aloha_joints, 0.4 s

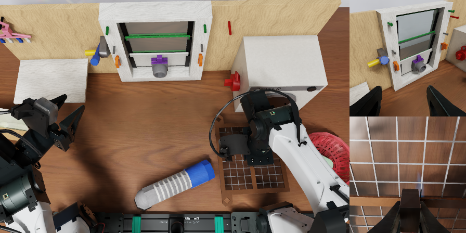R joints 14 77 49 -65 1 -78, 187 -208 96, -6 -4 -100, 100 4 -6, 16. L joints 32 41 38 -21 60 21, 256 237 301, 84 -50 -20, -51 -86 -1, 47. Camera 13 8 914, 33 0 -94, 0 -100 0
[0.564, 0.716, 0.671, -0.373, 1.047, 0.371, 0.52, 0.252, 1.349, 0.857, -1.139, 0.024, -1.367, 0.18]

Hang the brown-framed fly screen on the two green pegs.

[0.564, 0.716, 0.671, -0.373, 1.047, 0.371, 0.52, 0.560, 1.311, 1.331, -1.570, 0.278, -0.943, 0.00]
